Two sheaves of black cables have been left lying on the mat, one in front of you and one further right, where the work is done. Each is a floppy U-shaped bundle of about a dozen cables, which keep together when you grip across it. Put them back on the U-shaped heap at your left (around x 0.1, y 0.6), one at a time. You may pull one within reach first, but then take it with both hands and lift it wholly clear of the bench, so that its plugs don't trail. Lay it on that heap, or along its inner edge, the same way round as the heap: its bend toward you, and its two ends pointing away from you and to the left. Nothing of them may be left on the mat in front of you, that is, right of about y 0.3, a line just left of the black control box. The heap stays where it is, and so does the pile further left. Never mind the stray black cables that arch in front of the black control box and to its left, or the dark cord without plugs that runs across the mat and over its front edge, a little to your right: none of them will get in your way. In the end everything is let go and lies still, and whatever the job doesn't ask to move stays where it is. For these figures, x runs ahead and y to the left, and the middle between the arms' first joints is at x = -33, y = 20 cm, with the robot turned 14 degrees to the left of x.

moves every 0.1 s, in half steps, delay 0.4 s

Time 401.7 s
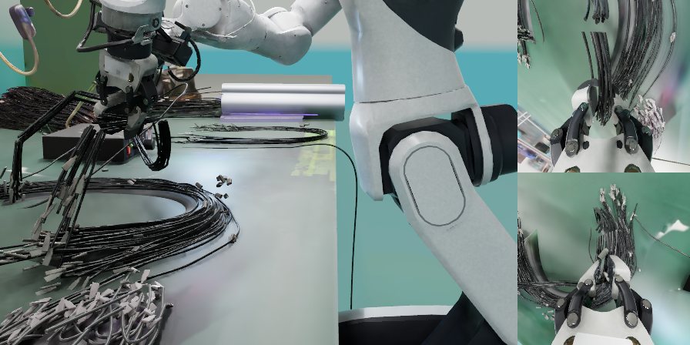C512 R428538552433566466462509592012e516506638 L454537474486594530584528454013e516422472

R521568503504510495490 L516558506496508493490
R514564500504510495490 L511556505496506493490
R511544498502506496490e527516472 L505538504497504495490
R509536499501506497490e528514474 L504532507
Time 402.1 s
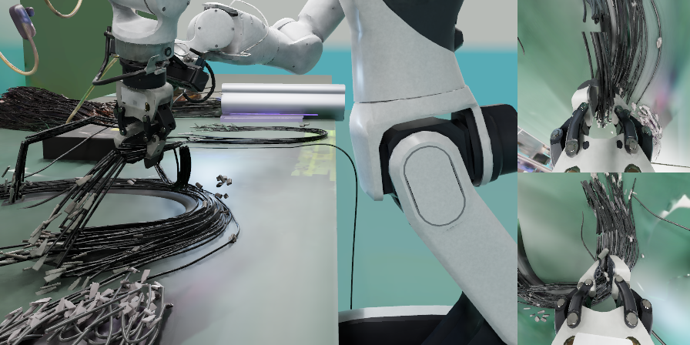C512 R435550555434570472468507594011e522511637 L461548474493596529583521449013e513427473

R508538497499508496490 L503530505497504499490
R511540498501506494490 L504530507
R511526498 L503522508499502498490
R508522497 L503518505499502496490
